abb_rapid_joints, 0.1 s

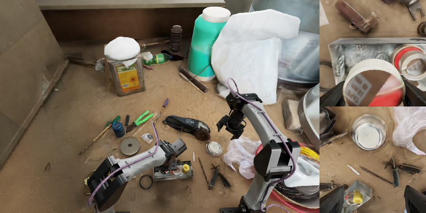R joints 2 110 107 -91 -5 48, 340 -282 201, -8 8 -99, -71 -70 0, 65. L joints -54 105 75 -57 -6 -56, 218 42 94, 12 1 -99, 5 -100 0, 58. Camera -61 72 916, 64 -2 -77, -3 -100 -1
T_ROB_R: MoveAbsJ [2.5,110.3,106.7,-91.0,-4.8,47.6], vmax, fine, tool0;
T_ROB_R: g_MoveTo 65.2;
T_ROB_L: MoveAbsJ [-53.7,105.0,75.1,-56.6,-5.6,-56.2], vmax, fine, tool0;
T_ROB_L: g_MoveTo 58.2;

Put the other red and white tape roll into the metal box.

T_ROB_R: g_MoveTo 64.5;
T_ROB_L: MoveAbsJ [-53.3,106.1,69.7,-49.8,-5.6,-55.3], vmax, fine, tool0;
T_ROB_L: g_MoveTo 51.9;
